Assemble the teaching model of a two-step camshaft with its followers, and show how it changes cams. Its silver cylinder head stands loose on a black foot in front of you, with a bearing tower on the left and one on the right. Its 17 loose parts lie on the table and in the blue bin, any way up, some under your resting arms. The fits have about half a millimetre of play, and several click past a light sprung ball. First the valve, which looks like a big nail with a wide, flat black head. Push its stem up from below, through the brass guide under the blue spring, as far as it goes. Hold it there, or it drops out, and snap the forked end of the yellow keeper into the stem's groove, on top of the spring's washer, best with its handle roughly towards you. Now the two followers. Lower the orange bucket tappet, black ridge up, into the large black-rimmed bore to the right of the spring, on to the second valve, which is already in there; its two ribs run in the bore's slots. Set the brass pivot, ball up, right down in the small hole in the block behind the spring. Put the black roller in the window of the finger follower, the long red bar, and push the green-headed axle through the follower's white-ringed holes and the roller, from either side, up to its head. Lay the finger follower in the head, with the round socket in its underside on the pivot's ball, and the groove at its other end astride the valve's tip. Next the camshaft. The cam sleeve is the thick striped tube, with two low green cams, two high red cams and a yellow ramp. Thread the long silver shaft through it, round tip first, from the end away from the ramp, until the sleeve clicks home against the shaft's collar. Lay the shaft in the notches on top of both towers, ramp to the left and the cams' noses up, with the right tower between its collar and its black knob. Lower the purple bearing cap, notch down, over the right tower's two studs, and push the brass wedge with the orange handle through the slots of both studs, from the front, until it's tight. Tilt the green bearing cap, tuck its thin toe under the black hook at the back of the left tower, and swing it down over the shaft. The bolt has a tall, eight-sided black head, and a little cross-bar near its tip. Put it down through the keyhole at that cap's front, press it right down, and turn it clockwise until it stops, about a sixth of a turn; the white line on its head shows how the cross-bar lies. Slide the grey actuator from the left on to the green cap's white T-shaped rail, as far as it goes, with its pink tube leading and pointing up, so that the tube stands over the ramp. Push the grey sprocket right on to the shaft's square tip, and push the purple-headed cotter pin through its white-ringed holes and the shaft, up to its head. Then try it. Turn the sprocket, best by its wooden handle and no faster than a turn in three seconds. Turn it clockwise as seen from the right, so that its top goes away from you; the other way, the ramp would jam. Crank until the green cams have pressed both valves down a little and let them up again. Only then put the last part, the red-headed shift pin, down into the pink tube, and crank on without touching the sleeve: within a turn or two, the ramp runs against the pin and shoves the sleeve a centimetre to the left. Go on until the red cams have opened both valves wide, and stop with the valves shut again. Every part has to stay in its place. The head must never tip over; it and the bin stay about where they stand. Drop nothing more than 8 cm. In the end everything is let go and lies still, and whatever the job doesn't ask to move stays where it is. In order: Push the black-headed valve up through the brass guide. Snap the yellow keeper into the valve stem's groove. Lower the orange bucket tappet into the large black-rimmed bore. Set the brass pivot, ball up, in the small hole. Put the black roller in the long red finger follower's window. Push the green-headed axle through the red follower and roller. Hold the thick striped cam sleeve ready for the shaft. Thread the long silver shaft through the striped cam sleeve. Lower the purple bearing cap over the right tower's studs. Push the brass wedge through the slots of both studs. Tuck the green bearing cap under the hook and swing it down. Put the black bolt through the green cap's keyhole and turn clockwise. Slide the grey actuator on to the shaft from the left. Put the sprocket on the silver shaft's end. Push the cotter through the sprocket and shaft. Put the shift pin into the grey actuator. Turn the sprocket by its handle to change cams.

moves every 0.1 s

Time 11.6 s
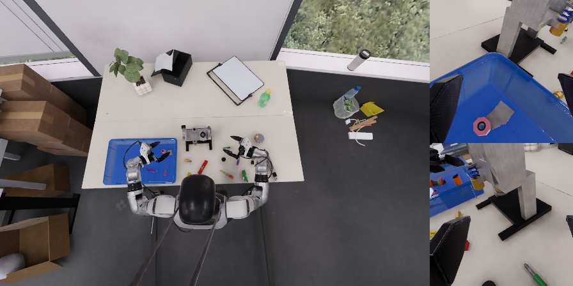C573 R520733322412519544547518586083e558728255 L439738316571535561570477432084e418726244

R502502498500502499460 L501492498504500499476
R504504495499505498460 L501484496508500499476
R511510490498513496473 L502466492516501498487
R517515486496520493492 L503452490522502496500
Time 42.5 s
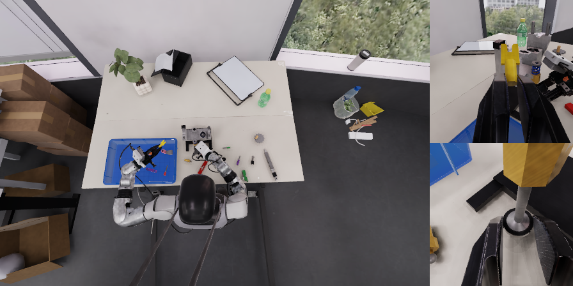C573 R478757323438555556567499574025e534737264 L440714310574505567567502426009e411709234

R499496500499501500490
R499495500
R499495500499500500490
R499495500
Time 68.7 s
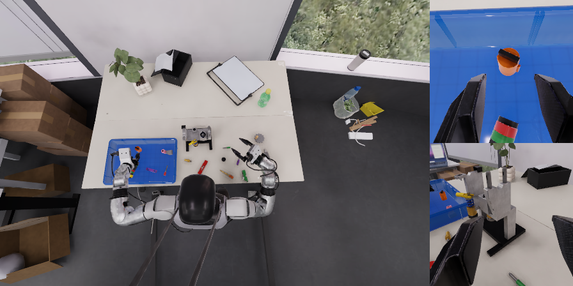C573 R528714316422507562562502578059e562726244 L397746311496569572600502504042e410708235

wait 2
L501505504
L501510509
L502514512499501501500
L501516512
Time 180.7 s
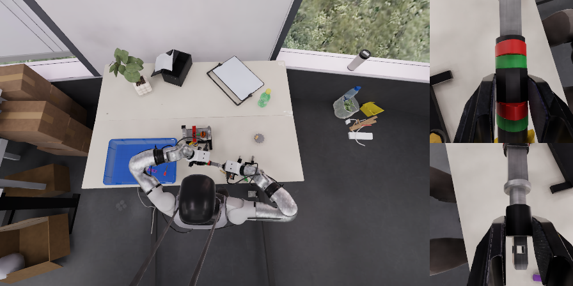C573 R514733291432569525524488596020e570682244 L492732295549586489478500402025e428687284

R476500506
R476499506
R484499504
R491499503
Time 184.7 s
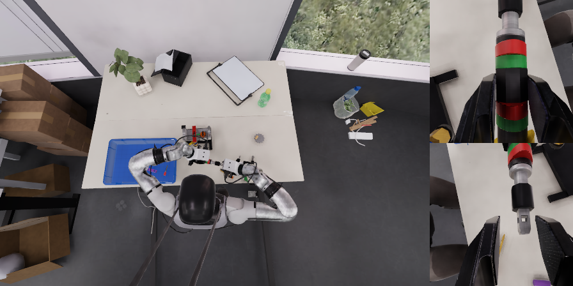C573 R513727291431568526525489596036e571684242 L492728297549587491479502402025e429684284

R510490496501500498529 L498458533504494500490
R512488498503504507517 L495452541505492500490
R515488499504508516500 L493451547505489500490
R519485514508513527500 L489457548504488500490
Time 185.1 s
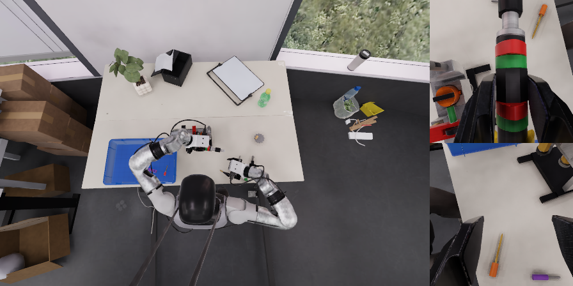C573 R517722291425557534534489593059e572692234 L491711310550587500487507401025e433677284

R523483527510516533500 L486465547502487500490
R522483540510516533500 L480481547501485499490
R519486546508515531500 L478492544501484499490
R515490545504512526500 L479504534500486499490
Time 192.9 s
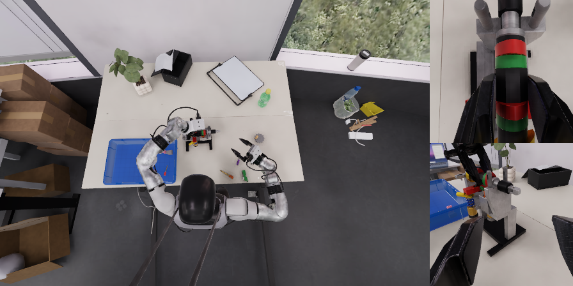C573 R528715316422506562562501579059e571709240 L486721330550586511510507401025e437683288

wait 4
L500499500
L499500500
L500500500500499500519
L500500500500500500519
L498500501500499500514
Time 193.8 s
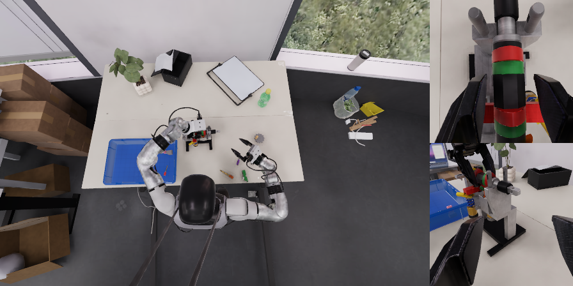C573 R528715316422506562562501579059e571709240 L487721329550586510508507401042e437683289

L496500502
L497500502
L497500501
L498500501
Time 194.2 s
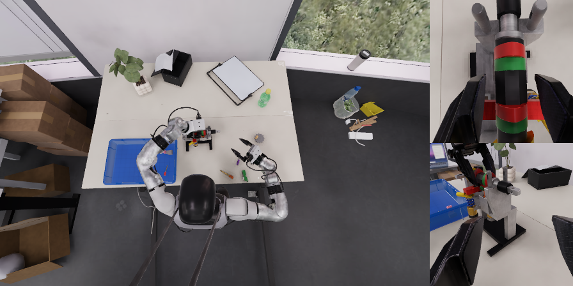C573 R528715316422506562562501579059e571709240 L486721330549586511509507401043e437683288

hold
hold
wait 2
L498498499
L497494498
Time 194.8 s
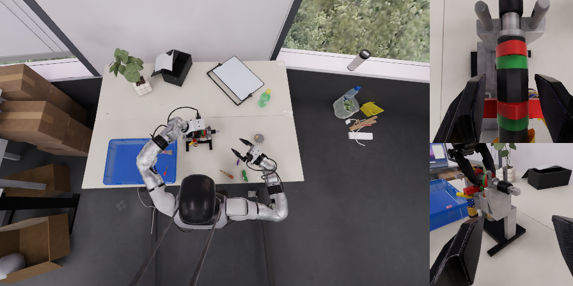C573 R528715316422506562562501579059e571709240 L486720330550586511510507401043e437682288

L492487498
L490482497
L488479497
L488479496
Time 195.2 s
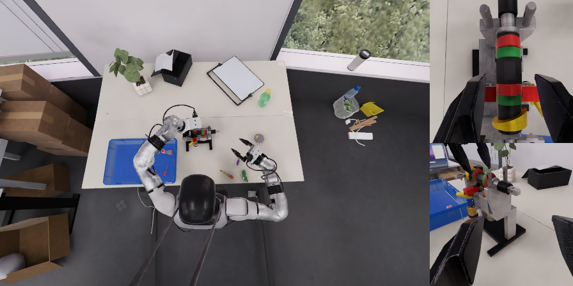C573 R528715316422506562562501579059e571709240 L483714329551586511509507401043e435679286

L478475489500501505500
L468472481500503511500
L455479467500506519500
L447489458500508524500
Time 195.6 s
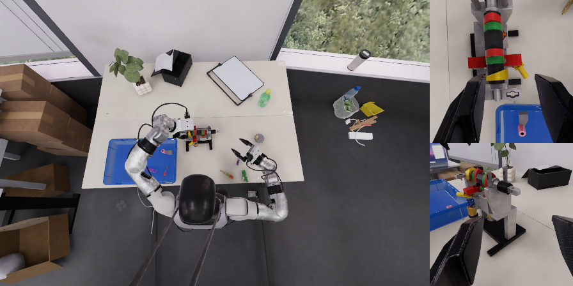C573 R528715316422506562562501579059e571709240 L471703321540591511504510401043e429673279

L442508453499509527500
L442521453499509527500
L446538455499509526500
L450546459499509525500
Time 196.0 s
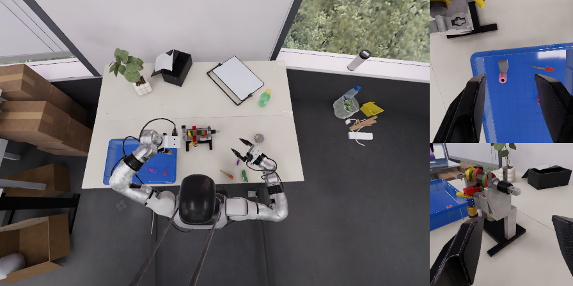C573 R528715316422506562562501579059e571709240 L450709306514598510494511401043e418673265

L455555462499510523500
L459560466499509521500
L463564468499509519500
L466565471500509518500
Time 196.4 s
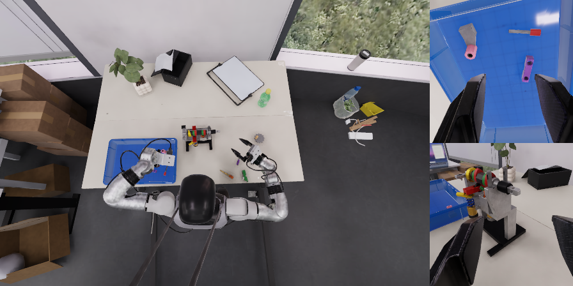C573 R528715316422506562562501579059e571709240 L436729294492599510484509402043e412680253

L470561475500508515500
L475557478500507513500
L483542484500506509500
L488531488499504506500
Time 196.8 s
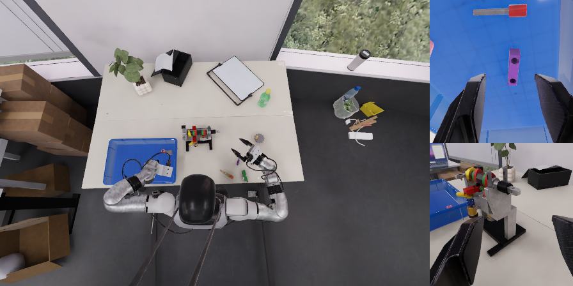C573 R528715316422506562562501579059e571709240 L427746288479597512477507403043e411683250

L494517493499502503500
L497510494
L498505495
L499505494
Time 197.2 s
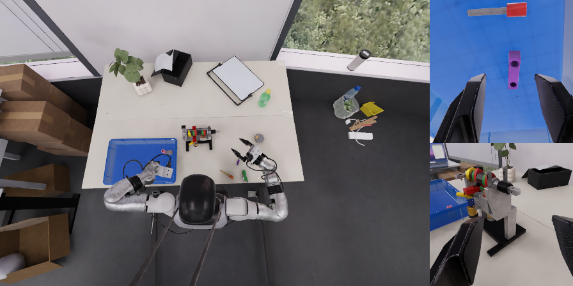C573 R528715316422506562562501579059e571709240 L427749288478597513475508404043e411683251

L499505494
L499504493
L499503495
L500502497
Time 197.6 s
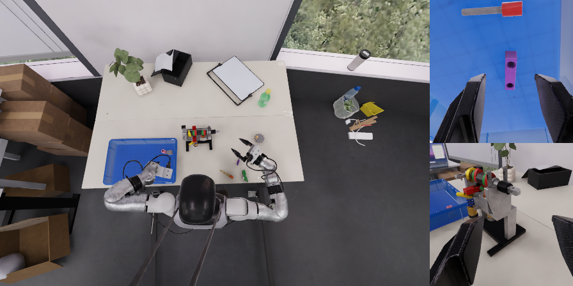C573 R528715316422506562562501579059e571709240 L426749287477597512475506403043e411683251

L500501498
hold
hold
hold
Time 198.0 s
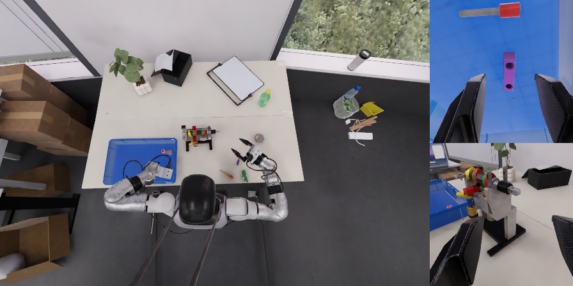C573 R528715316422506562562501579059e571709240 L426750286477597512475506403043e411683252

L497512500500501501500
L494524500499501501500
L493527501
L492523503
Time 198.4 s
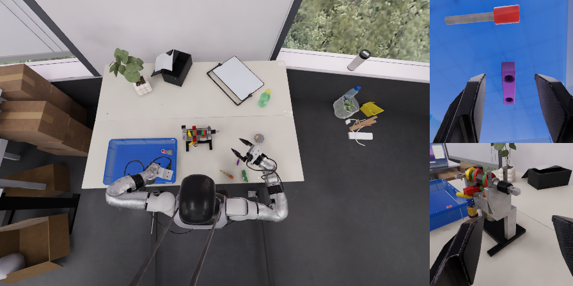C573 R528715316422506562562501579059e571709240 L425757287476596512472504404043e411685256

L494517502
L496513501
L498507500
L499503499
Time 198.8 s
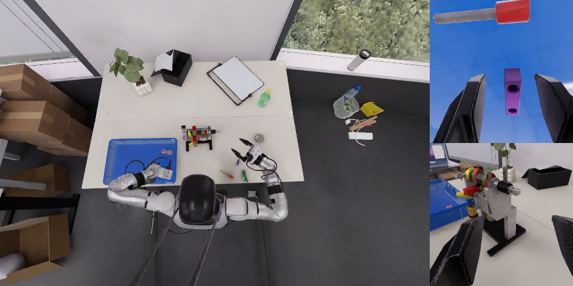C573 R528715316422506562562501579059e571709240 L423761288476596512472505404043e412686259

L499501498500499500460
L500500498499499500460
L500500499500499500472
L500500499499499500487
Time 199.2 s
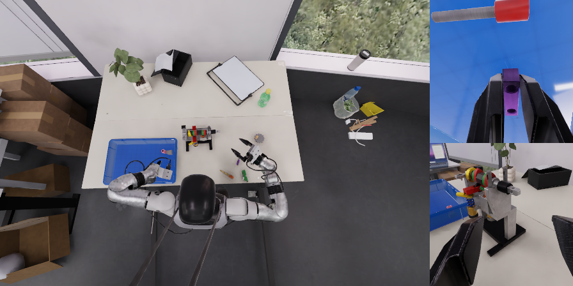C573 R528715316422506562562501579059e571709240 L423761288475596512472505404014e412686259

L501500499500500499487
L501500499500500499487
L500495500
L501490500
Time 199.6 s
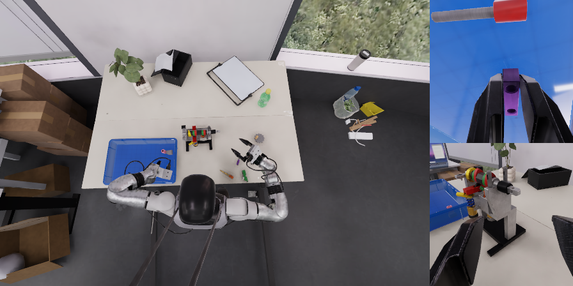C573 R528715316422506562562501579059e571709240 L423760287476596511473505404014e411685257

L500483501
L501477502
L501483504
L501491503
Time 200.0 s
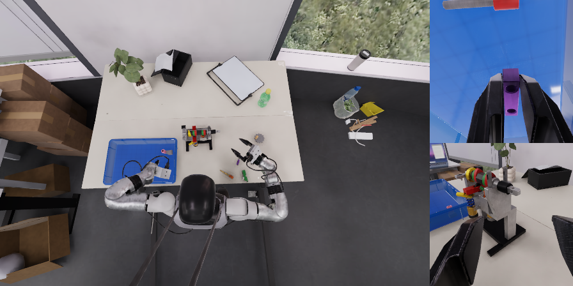C573 R528715316422506562562501579059e571709240 L423755286477597510475504403014e411684253

L501498503
L500498504
L500498504
L500498504
L500499503
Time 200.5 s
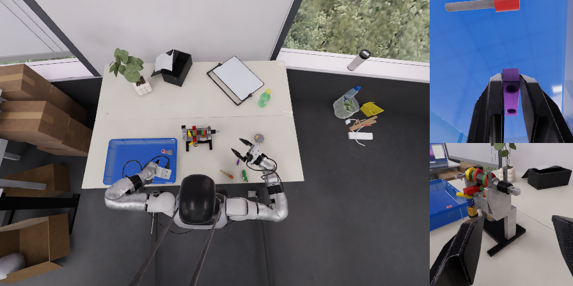C573 R528715316422506562562501579059e571709240 L424754287477597511473505404014e411684253

hold
hold
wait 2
L503492501499501501490
L507485503499503501490
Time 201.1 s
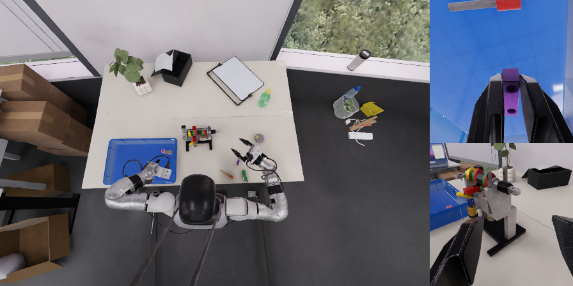C573 R528715316422506562562501579059e571709240 L424753287476596511472504404014e411684253

L518468509500508500490
L525457512500512500490
L533448515499516500490
L536447514498517500490
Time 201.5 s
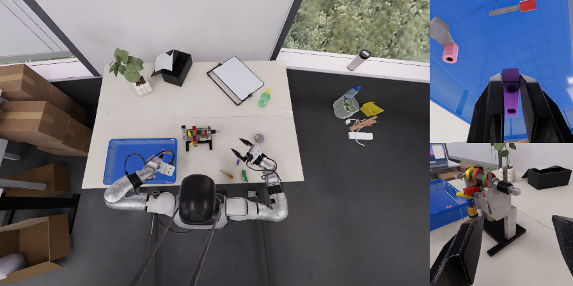C573 R528715316422506562562501579059e571709240 L433737293477596517458506409014e412681254

L540446515497518499490
L540447515497518499490
L542450518497519499490
L544451519498519499490
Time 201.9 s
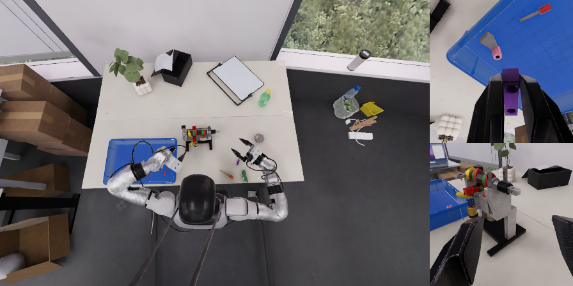C573 R528715316422506562562501579059e571709240 L448719299480596521436504423014e418674264

L546455521498520498490
L546459521496520499490
L546470522495520498490
L547472524497520498490
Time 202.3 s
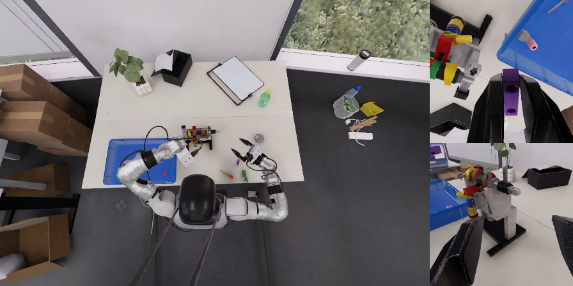C573 R528715316422506562562501579059e571709240 L464706307485596523417501444014e431664273

L547480524497521497490
L547482524499521497490
L544489523499520497490
L543492523499519496490
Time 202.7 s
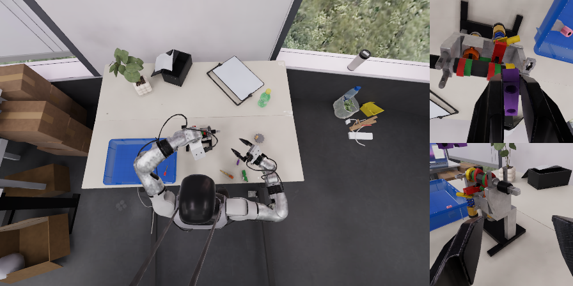C573 R528715316422506562562501579059e571709240 L481702315490597524405498468014e446662281

L540497521499518496490
L536498520500516496490
L530501517500513497490
L525502514500511497490
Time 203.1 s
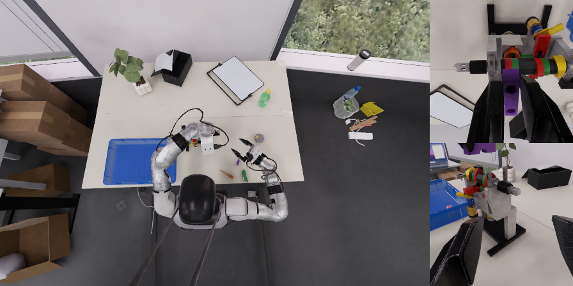C573 R528715316422506562562501579059e571709240 L494704320495597524401498489014e459666285

L515501511500506497490
L510500508500504497490
L505497505501501497490
L502496503
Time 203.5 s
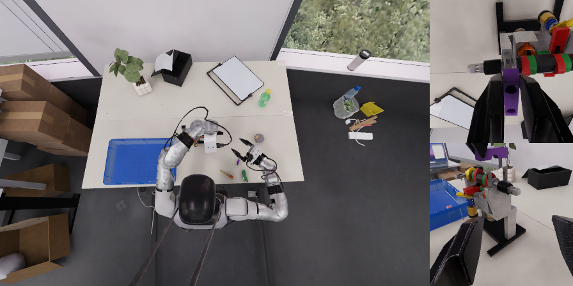C573 R528715316422506562562501579059e571709240 L497706322497597524400499495014e464669286

L500495502
L499495502
L500495502
L500495502
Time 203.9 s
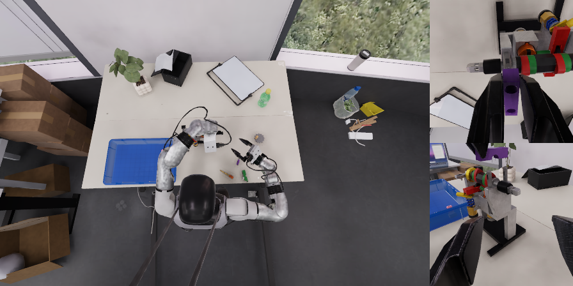C573 R528715316422506562562501579059e571709240 L497706323498597524400499494014e464669286

L500495501
L500496500
L500498500
hold
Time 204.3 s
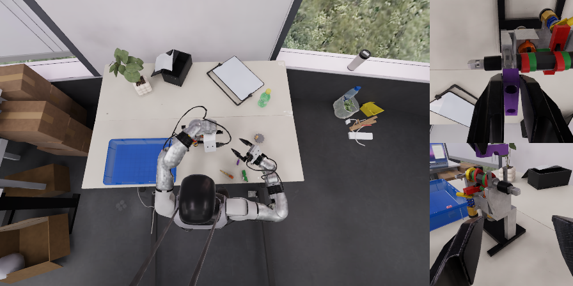C573 R528715316422506562562501579059e571709240 L497705323499597524400501494014e464668286

hold
L500504502
L500508503502501500490
L500512504
L498514504503500501490
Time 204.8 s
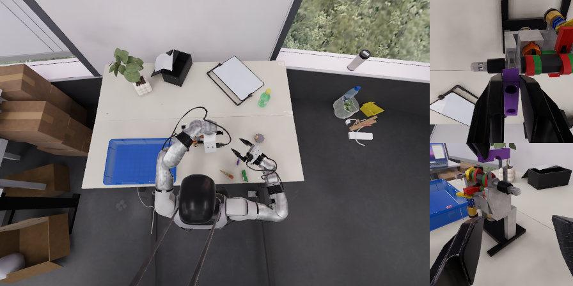C573 R528715316422506562562501579059e571709240 L498707323501597525400503495014e463668286

L498511504e499495497
L497509502e501495497
L497506502
L500504499
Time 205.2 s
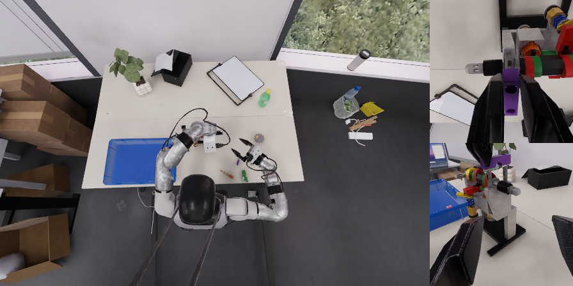C573 R528715316422506562562501579059e571709240 L497709324500596527400502494014e463667285

hold
hold
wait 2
L500501500500501499490
L500502501
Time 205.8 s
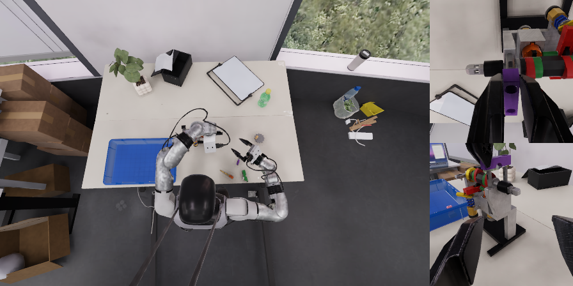C573 R528715316422506562562501579059e571709240 L497710324501596527400502495014e463667285

L499502501
L498503502
L498504502
L498505502
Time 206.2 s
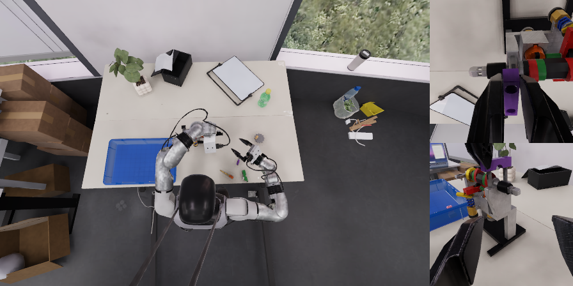C573 R528715316422506562562501579059e571709240 L498710324502596526400504496014e463667285

L498505502
L497505501e502497498
L497506501e502497498
L496507501
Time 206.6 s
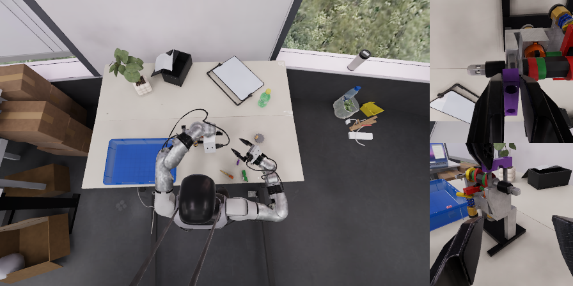C573 R528715316422506562562501579059e571709240 L498711325502596528400504495014e463666285

L498507500
L498506500
L500503500
L500503500
L500503500
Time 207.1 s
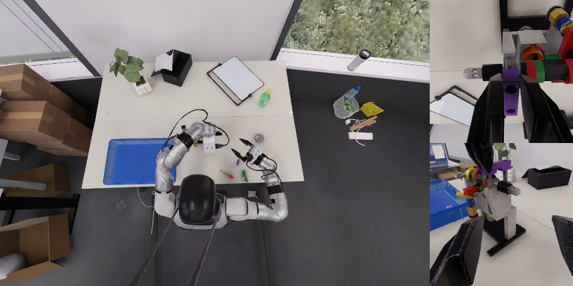C573 R528715316422506562562501579059e571709240 L497712325501596527400503495014e463666285

hold
hold
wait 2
L500505500
L500509500
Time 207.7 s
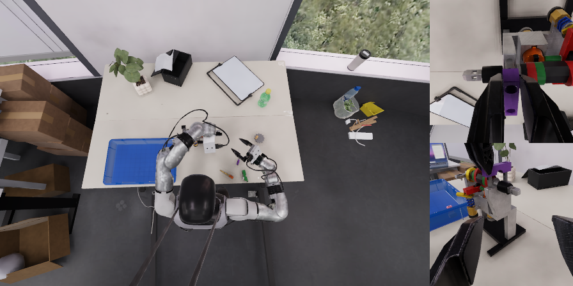C573 R528715316422506562562501579059e571709240 L497713325501596527400502495014e463666285

L500512500
L500513500
L500509500
L500505500
